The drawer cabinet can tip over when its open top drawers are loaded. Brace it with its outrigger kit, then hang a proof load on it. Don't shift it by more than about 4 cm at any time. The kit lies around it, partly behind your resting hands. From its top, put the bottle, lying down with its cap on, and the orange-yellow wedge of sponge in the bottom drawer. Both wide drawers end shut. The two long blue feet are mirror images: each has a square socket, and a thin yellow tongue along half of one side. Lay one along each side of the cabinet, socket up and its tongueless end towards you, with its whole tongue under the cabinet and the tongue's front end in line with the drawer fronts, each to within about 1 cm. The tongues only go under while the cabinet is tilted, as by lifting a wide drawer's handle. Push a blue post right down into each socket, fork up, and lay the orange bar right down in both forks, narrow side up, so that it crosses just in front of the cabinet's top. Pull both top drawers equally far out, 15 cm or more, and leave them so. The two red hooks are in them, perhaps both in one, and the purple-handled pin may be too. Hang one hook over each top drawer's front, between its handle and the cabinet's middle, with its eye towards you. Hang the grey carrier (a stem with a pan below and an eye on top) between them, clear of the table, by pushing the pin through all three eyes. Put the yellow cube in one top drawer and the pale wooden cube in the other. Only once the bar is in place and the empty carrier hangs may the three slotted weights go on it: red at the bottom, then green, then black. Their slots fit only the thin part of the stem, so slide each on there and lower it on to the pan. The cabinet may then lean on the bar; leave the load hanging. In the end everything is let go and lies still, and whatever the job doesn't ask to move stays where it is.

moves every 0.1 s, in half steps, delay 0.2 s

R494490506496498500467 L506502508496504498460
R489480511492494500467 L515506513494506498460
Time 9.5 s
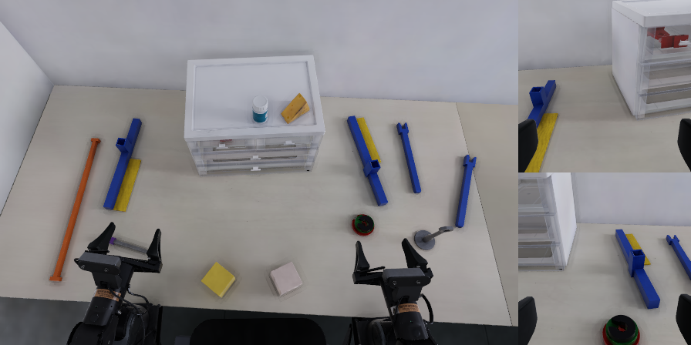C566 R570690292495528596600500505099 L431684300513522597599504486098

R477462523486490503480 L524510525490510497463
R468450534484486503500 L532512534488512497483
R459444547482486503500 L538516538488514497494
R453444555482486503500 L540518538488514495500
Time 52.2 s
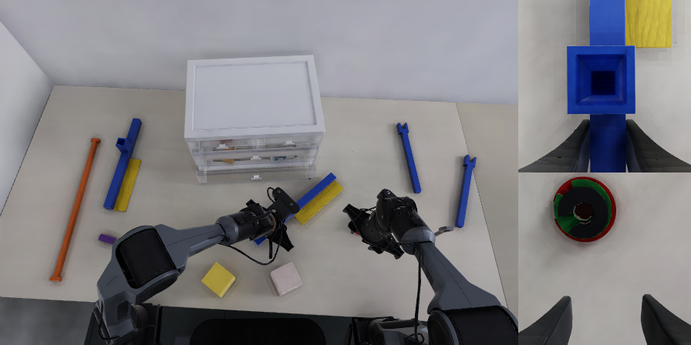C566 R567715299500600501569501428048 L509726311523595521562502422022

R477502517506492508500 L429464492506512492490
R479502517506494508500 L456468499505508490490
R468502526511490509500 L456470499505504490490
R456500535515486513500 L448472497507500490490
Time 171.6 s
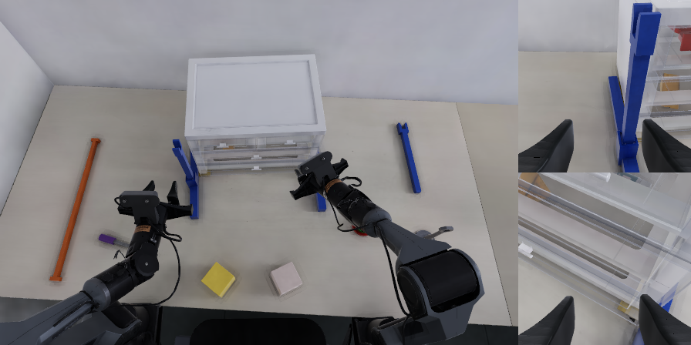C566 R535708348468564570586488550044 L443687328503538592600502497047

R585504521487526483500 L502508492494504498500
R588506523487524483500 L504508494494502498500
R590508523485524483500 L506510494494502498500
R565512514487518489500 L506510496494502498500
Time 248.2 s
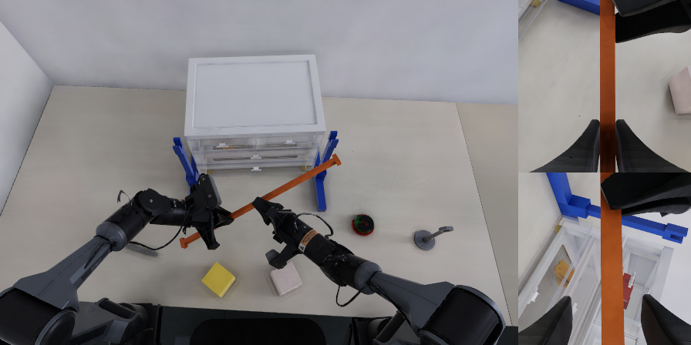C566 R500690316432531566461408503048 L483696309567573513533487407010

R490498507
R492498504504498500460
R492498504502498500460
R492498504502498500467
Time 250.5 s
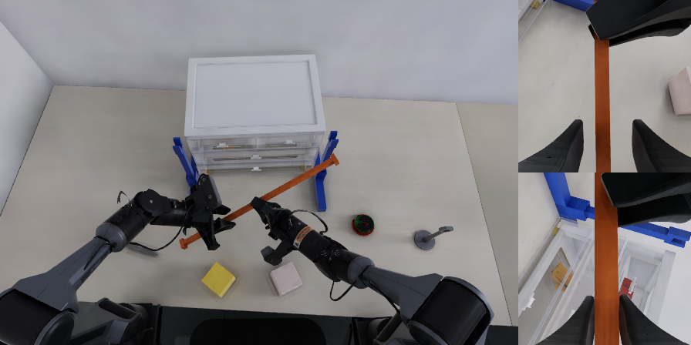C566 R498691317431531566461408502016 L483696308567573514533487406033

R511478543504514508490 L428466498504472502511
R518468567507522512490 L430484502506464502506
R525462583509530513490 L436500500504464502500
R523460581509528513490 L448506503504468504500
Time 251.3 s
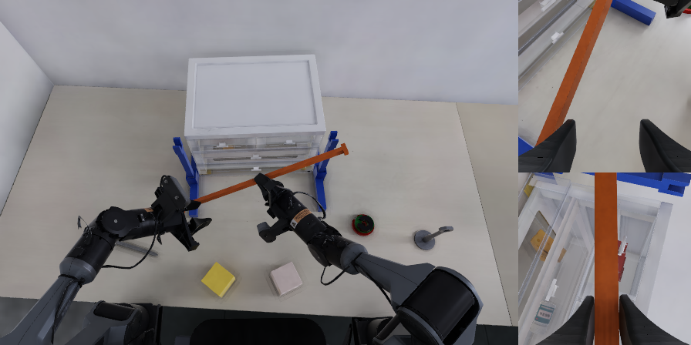C566 R500683333443522579471404505016 L466688310560571538559493420043

R488422537510514531490 L444506509506464502500
R488426531508514532490 L448506507506466502500
R490428535508514532490 L442506510506462504500
R492436537508512528490 L438504510506460504500
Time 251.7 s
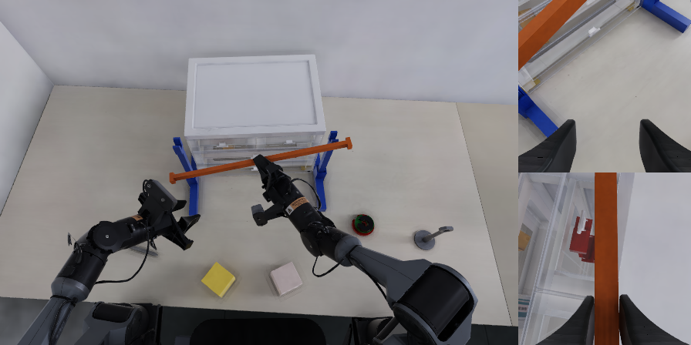C566 R499673340447510584485401503016 L459688311551569551573496432043

R496450530507510522490 L448504509504468504500
R498472530505506514490 L452504509506468502500
R502492532505504510490 L454504509506470502500
R502500532502502506490 L454504507506470502500
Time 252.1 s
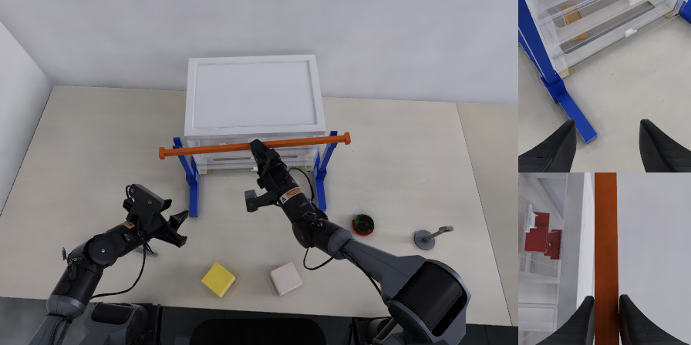C566 R497667345451503587496400501016 L452687312541567561584498445043

R504498528504502506490 L462504506504476502500
R503492522504502504490 L466504506504480504500
R503488516506500504490 L470504504504482504500
R505486512506500504490 L472504504504484504500
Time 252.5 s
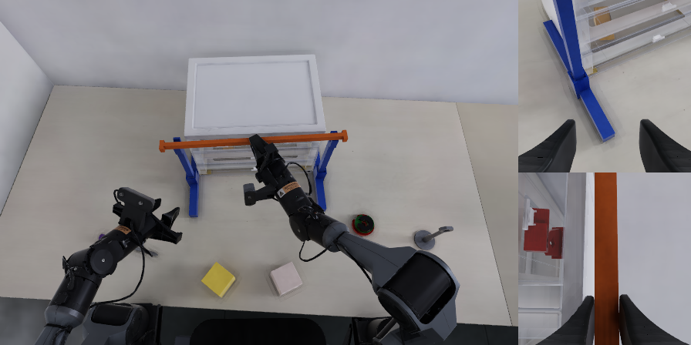C566 R497670349451503587497400502016 L446687314532566568591499457043

R505488512504500504490 L474504504504486502500
R502488508 L480504503502488502500
R502488506 L482504501502490502500
R502486504 L482504501502490502500
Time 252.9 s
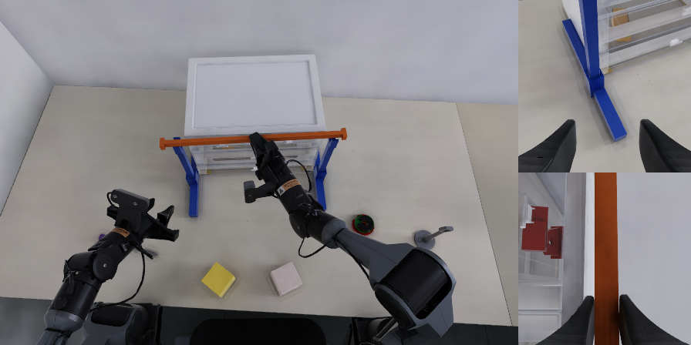C566 R497670351451503587498400502016 L444687314528565571593500464043

R504486504 L486502501504492504500
R504486504 L488502501502494502500
R504488504 L490502503
R504486504 L494504500
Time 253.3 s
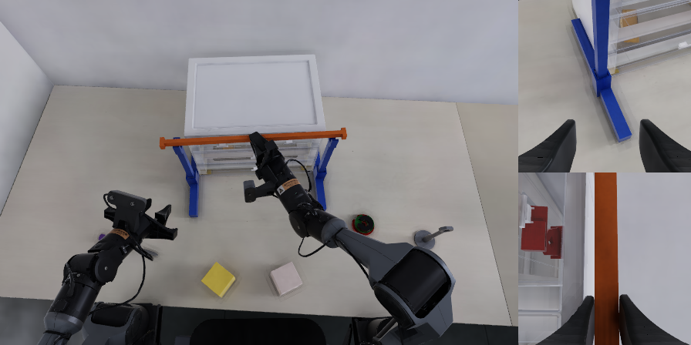C566 R497670351451503587498400502016 L442687314524565573595500469043

R504488504 L494504500
R502488504 L494502500
R502486504 L494504500
R502486502 L494504500
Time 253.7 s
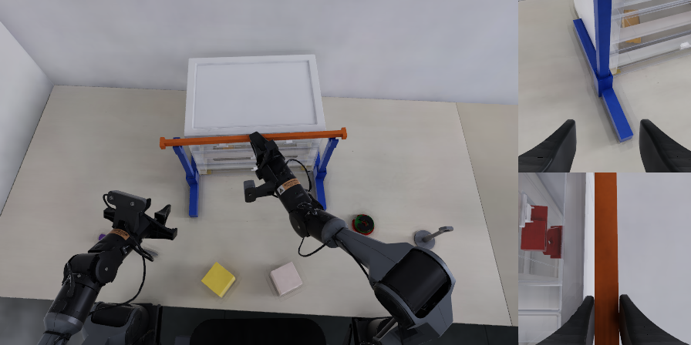C566 R497670351451503587498400502016 L442687314524564573595500468043

R504486502 L494504500
R504486502 L494504500
R502486502 L494504500
R502488502 L494504500
R504486502 L494504500
R504486502 L494504500
R504486502 L494504500
R502488502 L494502500
R502488502 L494502502
R504488502 L494502500
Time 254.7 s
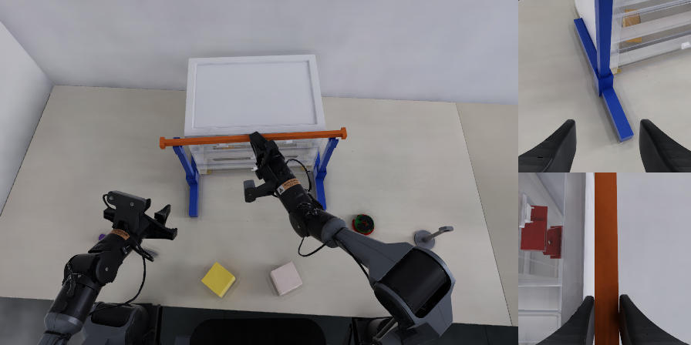C566 R497670351451503587498400502016 L442687314524564573595500468043

R504488502 L494502500
R502488502 L496502500
R502488502 L496500500
R502488502 L494502500
R502488502 L494502502
R502488502 L494502500
R502488502 L496500500
R502490502 L496502500
R502492502 L496502500
R502494500 L494502502
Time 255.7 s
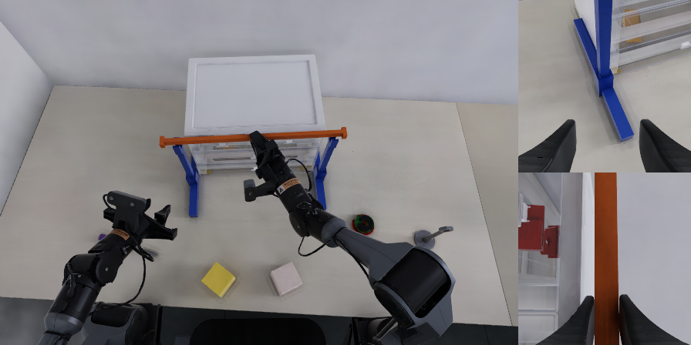C566 R497669351451502587498400501016 L442687314524564573595500468043

R502494500 L494502502
R504498500502502500490 L494500500
R508502498 L496502500
R508502498 L496502500
R508504498 L494502502
R506506498 L494502502
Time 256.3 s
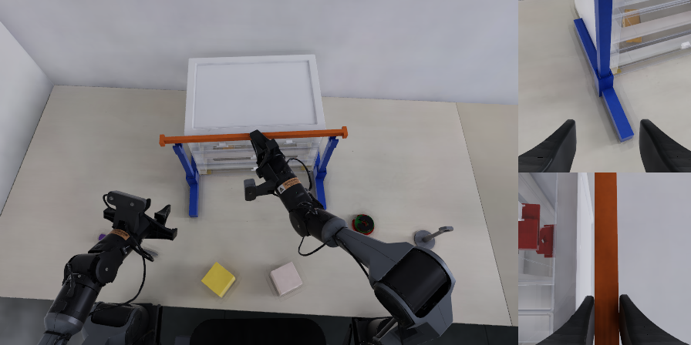C566 R498668351451500587499400500016 L442687314524564573595500468043

R506506498 L494502500
R506506498 L496502500
R506506498 L496502500
R506504498 L494502502
R504504498 L494502500
R504502498 L494502500
L496502500
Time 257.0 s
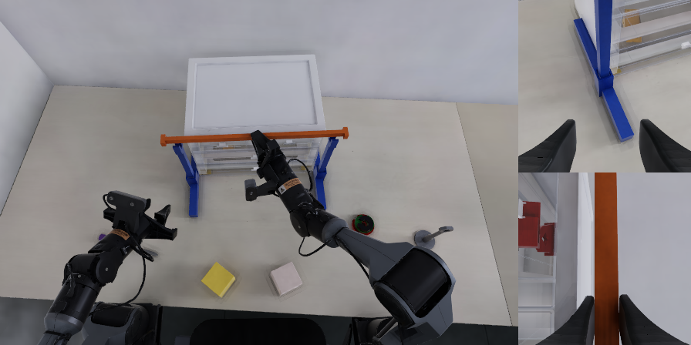C566 R498669351452501588499400500016 L442687314524564573595500468043

L496502500
L494502500
L494500502
L494502502
L496502500
L496502500
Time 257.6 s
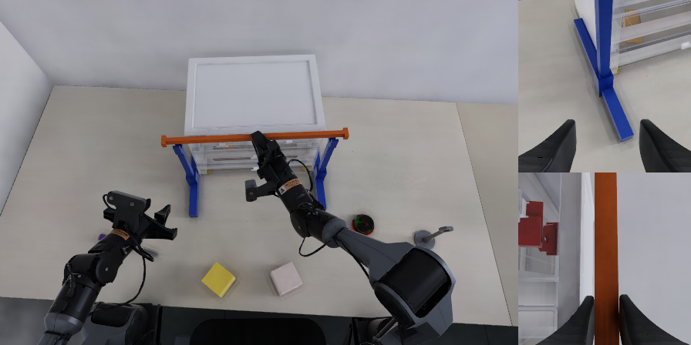C566 R498670351452501588498400500016 L442687314524564573595500468043

L496502500
L494502500
L494502500
L494502502
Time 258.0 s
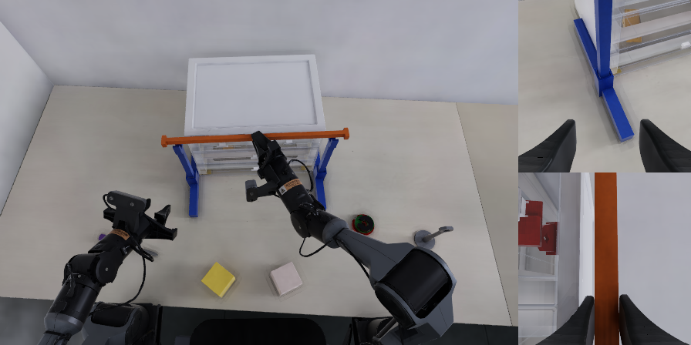C566 R499669351452501588498400500016 L442687314524564573595500468043

L496502500
L496502500
L494502500
L494500502
L494502500
R500506502 L496502500
R500514502 L496502500
R500516502500500502490 L496502500
R498522502 L494502502
R496528502 L494502500
R496532502 L494502500
R496526502 L496502500
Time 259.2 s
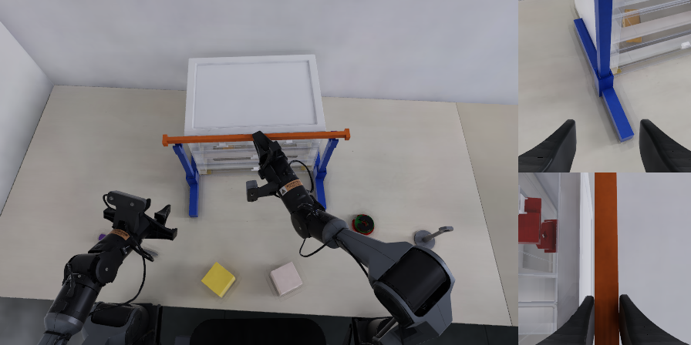C566 R499670351453499588499400499016 L442687314524564573595500468043

R494526500 L496502500
R494526500 L494502502
R494530500 L494502502
R494526500 L494502500
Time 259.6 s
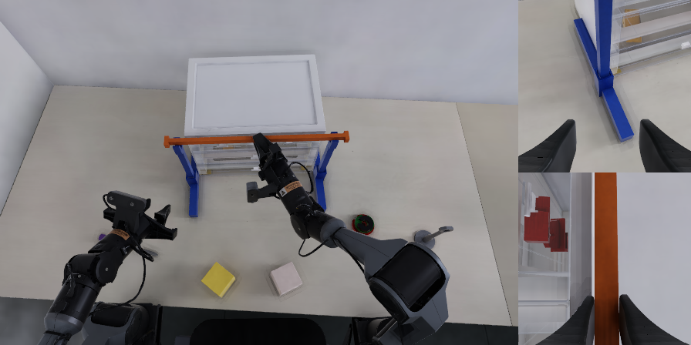C566 R499673351453499588499400499016 L442687314524564573595500468043

R494526500 L496502500
R494526500 L496502500
R494522498 L494502500
R494518498 L494502502
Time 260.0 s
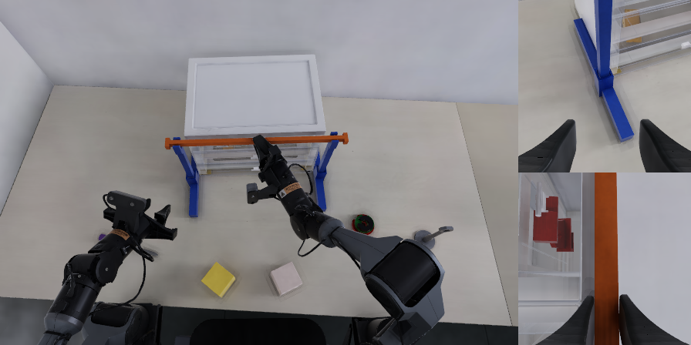C566 R499675351453499588499400499016 L442687314524564573595500468043

R494514498 L494502500
R494514498 L496502500
R494514498 L496502500
R494514498 L494502500
R494514500 L494502502
R494514500 L494502502
R494512500 L496500500
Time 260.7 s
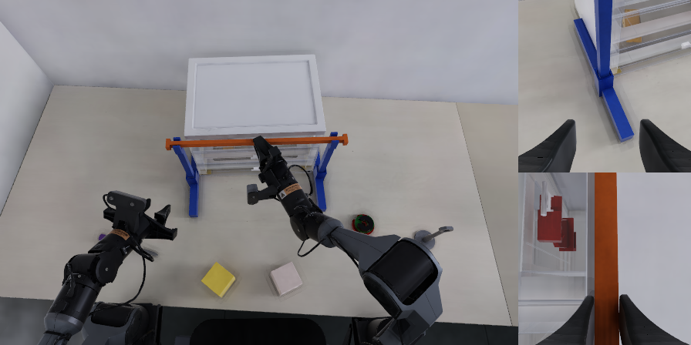C566 R499676351453499588499400499016 L442687314524564573595500468043

R496508500 L496502500
R496508500 L496502500
R496508500 L494502500
R496508500 L494502502
R496508500 L494502500
R496508500 L496502500
R498506500 L496502500
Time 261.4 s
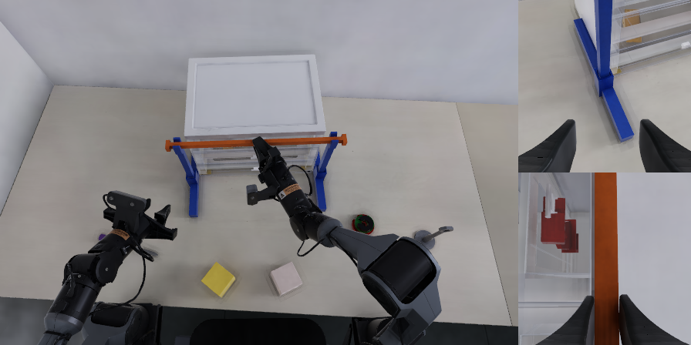C566 R499676351452499588499400499016 L442687314524564573595500468043

R498506500 L494502500
R498506500 L494502500
R500506500 L494502502
R498506500 L496502500
R500506500 L496502500
R500506500 L494502500
R498506500 L494502502
R500506500 L494502500
R498506500 L496502500
R498506500498500500519 L502510502494498502500
R500504500498500500519 L508516504486498501500
R500506500498500500515 L514524507478494503500
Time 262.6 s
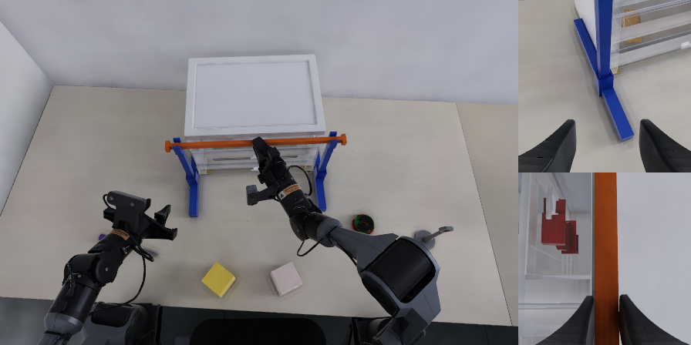C566 R499676351452499588499400498018 L442687314524565572595500468043

L521530511470494504500
L523534515470488508500
L523534519471484512500
R513504477 L524526529481478515500
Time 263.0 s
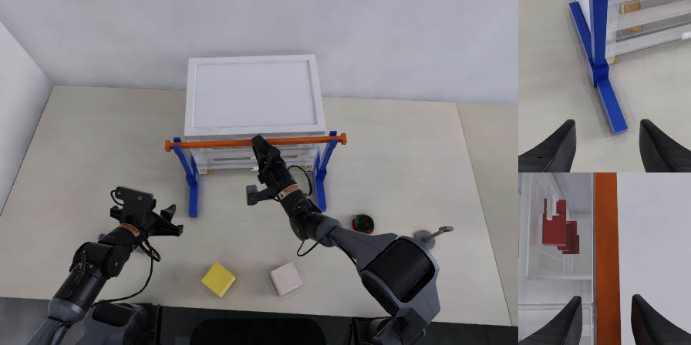C566 R499677351452499588500400499033 L445691315522574564596497471043

R525504454 L522518537487476517500
R536502438494498502515 L529510548499476516500
R542494435491496509515 L535502554509476515500
R533492454481494517508 L550494557519478511500
